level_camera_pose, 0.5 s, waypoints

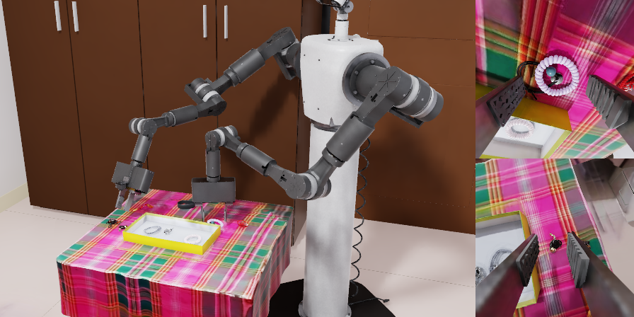R -389 796 1711, -29 85 -44, -83 0 56, 31. L -81 846 1727, 1 100 0, 100 -1 4, 70. Camera 878, 0 34 94, 100 0 0
R403699678471585456417500556031 L480711682501600500600499504070

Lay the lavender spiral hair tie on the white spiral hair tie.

L480715682501600500600499504069
